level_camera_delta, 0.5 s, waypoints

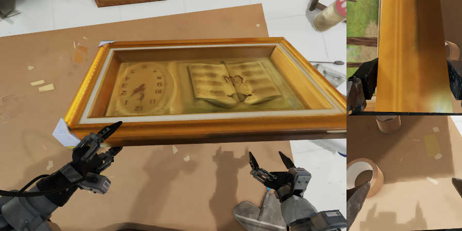R 307 545 -76, -3 70 71, 100 5 0, 101. L -127 424 -8, 61 45 65, 2 81 -58, 66. Camera 701, 1 100 8, 100 -1 0

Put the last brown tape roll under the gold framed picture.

R515484436502491494500 L503531474509500500462
